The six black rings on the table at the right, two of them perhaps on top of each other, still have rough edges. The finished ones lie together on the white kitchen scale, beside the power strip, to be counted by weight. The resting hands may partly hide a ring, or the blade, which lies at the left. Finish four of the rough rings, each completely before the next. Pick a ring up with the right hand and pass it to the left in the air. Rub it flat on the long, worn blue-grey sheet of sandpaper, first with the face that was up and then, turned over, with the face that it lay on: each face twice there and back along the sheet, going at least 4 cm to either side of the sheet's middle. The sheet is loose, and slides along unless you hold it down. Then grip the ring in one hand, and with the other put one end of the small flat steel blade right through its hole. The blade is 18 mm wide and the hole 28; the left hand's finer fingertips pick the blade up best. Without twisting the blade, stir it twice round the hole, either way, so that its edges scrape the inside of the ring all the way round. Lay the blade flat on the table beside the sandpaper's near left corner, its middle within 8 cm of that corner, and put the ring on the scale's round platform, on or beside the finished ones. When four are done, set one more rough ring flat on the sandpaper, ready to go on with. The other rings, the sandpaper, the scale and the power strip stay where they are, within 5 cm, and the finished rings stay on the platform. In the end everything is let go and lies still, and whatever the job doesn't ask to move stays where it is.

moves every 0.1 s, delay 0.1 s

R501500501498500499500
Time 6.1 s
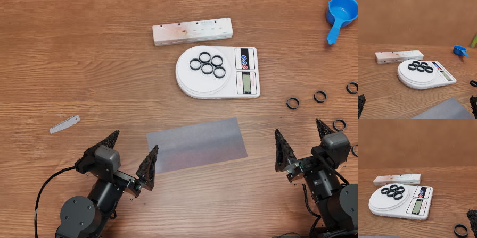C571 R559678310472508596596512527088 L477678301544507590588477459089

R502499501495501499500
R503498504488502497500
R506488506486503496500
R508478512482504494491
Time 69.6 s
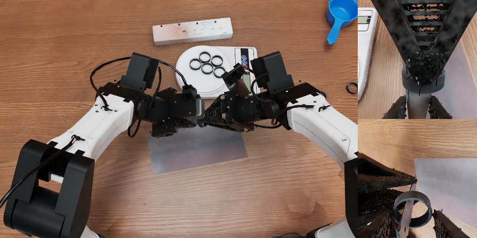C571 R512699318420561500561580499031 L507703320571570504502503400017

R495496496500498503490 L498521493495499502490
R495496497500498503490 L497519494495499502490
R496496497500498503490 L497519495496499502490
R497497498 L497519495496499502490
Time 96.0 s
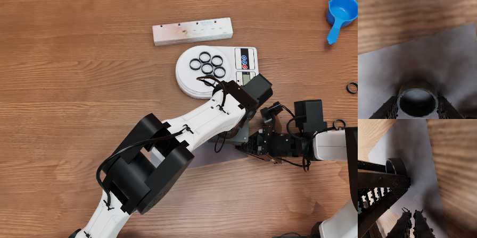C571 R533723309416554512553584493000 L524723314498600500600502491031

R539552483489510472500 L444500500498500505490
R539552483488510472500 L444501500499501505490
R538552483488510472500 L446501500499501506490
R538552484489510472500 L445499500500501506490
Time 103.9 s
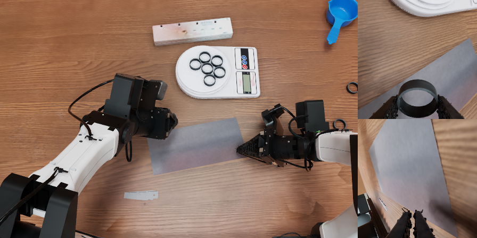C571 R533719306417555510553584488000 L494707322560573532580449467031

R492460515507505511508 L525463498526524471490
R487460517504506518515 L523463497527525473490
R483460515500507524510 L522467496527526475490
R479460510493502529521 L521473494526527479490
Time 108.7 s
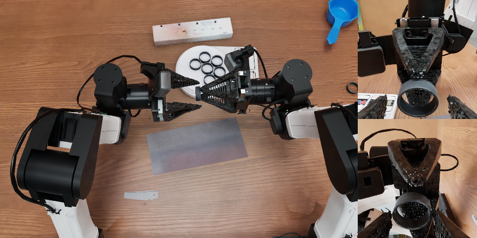C571 R509681327400501498501600498031 L509683328600501503503499400050

R517516495497512496490 L481513487481494500500
R514524490499516489490 L485517481473491500490
R511525492503520483490 L486519482468488501490
R510522495512517476490 L486521483465485501490
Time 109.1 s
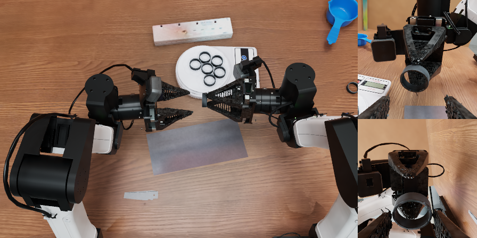C571 R513689325401513511510598482031 L504688323599504511511474404041

R509522498516514472490 L486522485466483502494
R508524498518508468490 L486524485465482502491
R508524500517504466490 L485524486465482503494
R507519504517499466490 L485524486465481503491
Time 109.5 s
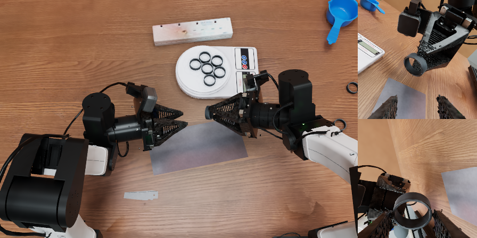C571 R516698320412544520540590480030 L500695316596515523527440424030

R507514509517496467490 L484524485467480503494
R507513508515492467490 L484525485467480503491
R507514506513490468490 L484527484466479504494
R507514506511488469490 L485527484466479504491
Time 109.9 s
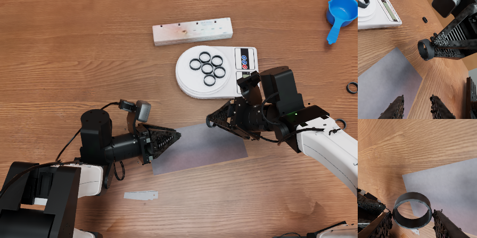C571 R517703319431570518570571491030 L496703309590530532542420458018

R508518506509486469490 L485526483467478505493
R508523504506485469490 L485527482467478505493
R509524503504483469490 L486527481468478506500
R508522503503482470490 L488528483471480506500
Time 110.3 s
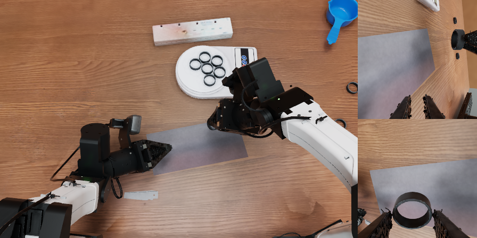C571 R519707317454588511589545506030 L491711303579548537552415499007

R508521503503480471490 L489527485474481506500
R508522502502479473490 L491528488480485504494
R508523502500479473490 L493529490486489503494
R508524502500481476490 L496530492490493502500
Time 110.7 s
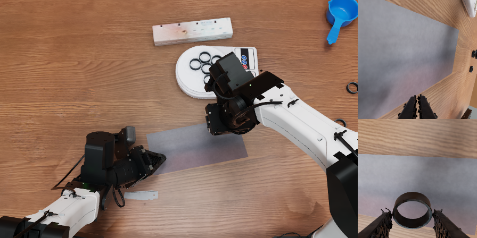C571 R521712316480598502595519526030 L489717300571559539555419523000

R507524503500483479490 L497532491492496501500
R507523502500487484490 L493532487491496504500
R506523501500491488490 L488532482489496507500
R505524500499495492490 L481532479488493511500
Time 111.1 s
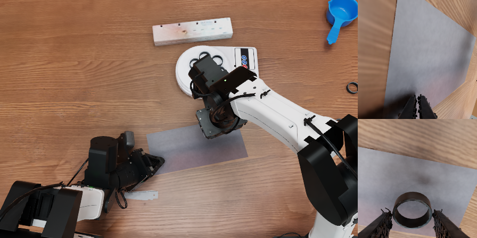C571 R522717317496600500591503540030 L487724299568562539555422529000

R504524499499497495490 L475537475486491515500
R502524499499498497490 L473540473485490516500
R503524497498499497490 L470543471484489518500
R505522492496500497490 L470542472484489518500
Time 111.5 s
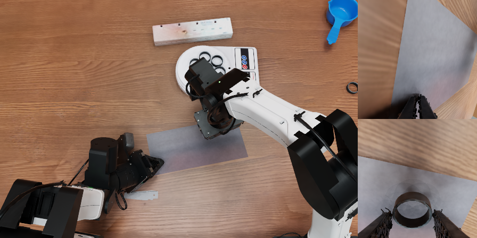C571 R521721319498600503591501542030 L487724299568563539555422530000

R507520490496500496490 L471541474485490518500
R506517490496500497490 L471541474485490518500
R506516490496500497490 L471541474485490518500
R506516490496500497490 L471541473485490518500
R506516490496500497490 L470542473485490518500
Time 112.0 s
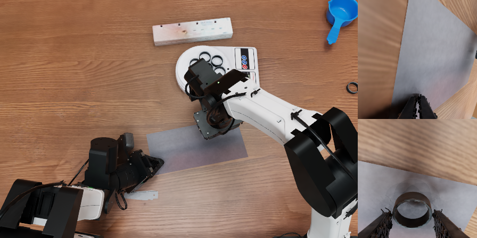C571 R522722319498600502591501542030 L487724299568563539555422530000

R505513492497500497490 L471541474485490518500
R503508495 L471541474485490518500
R501504497 L471541474486490518500
R501504497 L471541473485490518500
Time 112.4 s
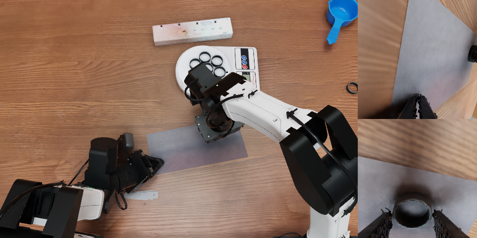C571 R523724317500600500590500543030 L487724299568563539555422530000

R501504497 L471540474486490518500
R487503493498500503490 L471540474486490518500
R472501489498500506490 L471541474485490518500
R474500489497500506490 L471541474485490518500
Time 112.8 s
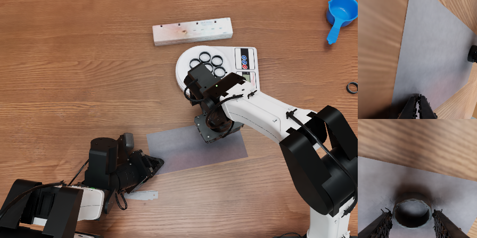C571 R522724317502600501590498543030 L487724299567563539555422530000

R465498487496501507490 L471541474485490518500
R454496485495500509490 L470542473485490518500
R448495484495500509490 L470542473485490518500
R452494486496502508490 L471541474485490518500
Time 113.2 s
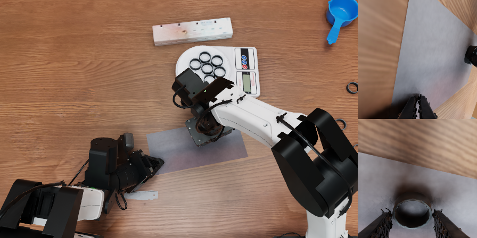C571 R514724314501600501589499545030 L487724299567563539555422530000

R457494489497503506490 L471540474486490518500
R458495491497504505490 L471540474486490518500
R458495492498504505490 L471541474486490518500
R459495493498504505490 L471541474485490518500
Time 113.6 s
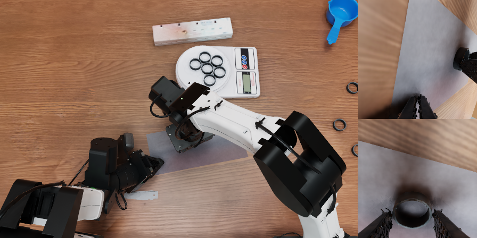C571 R503724311500600500589500545030 L487724299567563539555422530000

R458495492498503505490 L471540474486490518500
R458496492498503505490 L471540474486490518500
R461498492498503505490 L471541474485490518500
R464497492498503504490 L471541474485490518500
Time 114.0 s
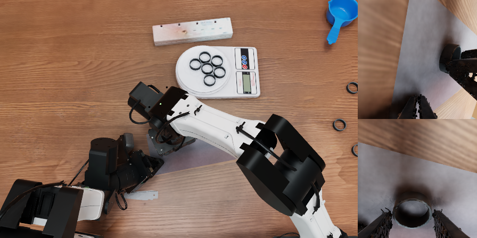C571 R494724310499600501589500545030 L487724299567563539555422531000

R488498497498503500490 L471541474485491518500
R510501502499503496490 L471541474485491518500
R527503507500502492490 L471541473485491518500
R527504507500502492490 L471541472485491518500
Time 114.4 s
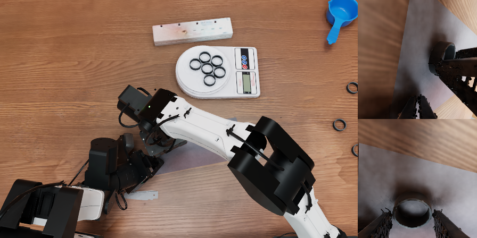C571 R491724309500600501589500545030 L487724299567563539555422531000

R540504509500502493490 L471541472485491518500
R554504512500502493490 L471542472485491518500
R556504513500502492490 L471542472485491518500
R557504515500501492490 L471542473485491518500
R558504515501501493490 L471541473485491518500
